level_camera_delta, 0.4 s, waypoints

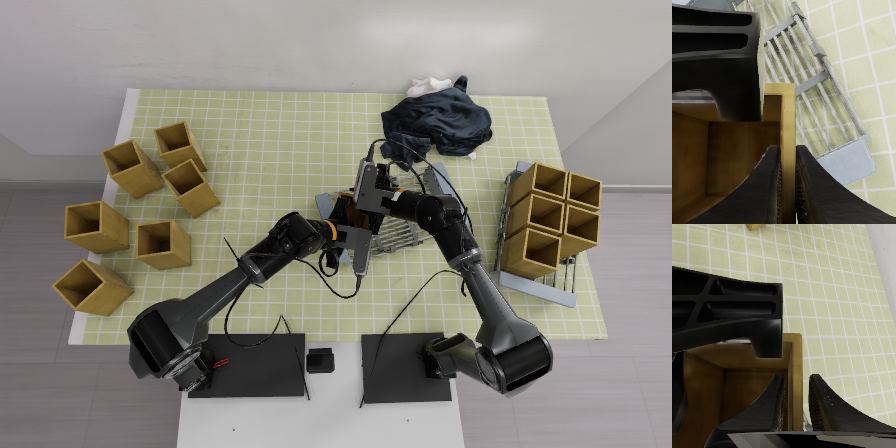R 70 721 335, -58 69 44, 14 -44 89, 15. L 67 756 261, 48 82 32, -15 43 -89, 6. Camera 982, 4 94 35, 100 -4 0

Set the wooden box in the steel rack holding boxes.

R500499500500499500485 L500501500500500500524
